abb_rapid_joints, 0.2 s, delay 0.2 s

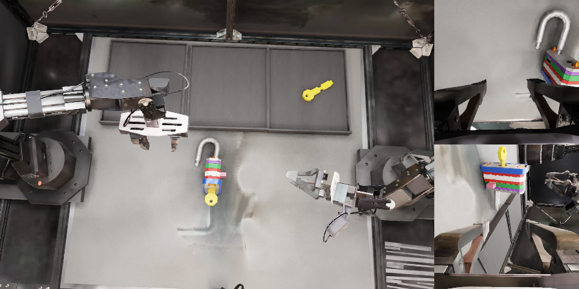R joints 36 -24 74 -108 48 51, -21 -169 144, 20 91 -37, 14 35 93, 48. L joints 15 -6 21 -12 79 -71, 36 155 174, -24 -3 -97, 1 -100 3, 52. Camera -164 10 1061, 23 1 -97, 5 -100 0
T_ROB_R: MoveAbsJ [35.8,-24.2,74.4,-108.1,48.1,50.5], vmax, fine, tool0;
T_ROB_R: g_MoveTo 47.7;
T_ROB_L: MoveAbsJ [15.2,-5.8,20.6,-11.9,79.0,-70.7], vmax, fine, tool0;
T_ROB_L: g_MoveTo 51.5;

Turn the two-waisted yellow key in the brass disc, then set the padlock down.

T_ROB_R: g_MoveTo 48.4;
T_ROB_L: MoveAbsJ [17.2,-8.4,24.0,-11.7,79.4,-68.9], vmax, fine, tool0;
T_ROB_L: g_MoveTo 51.7;
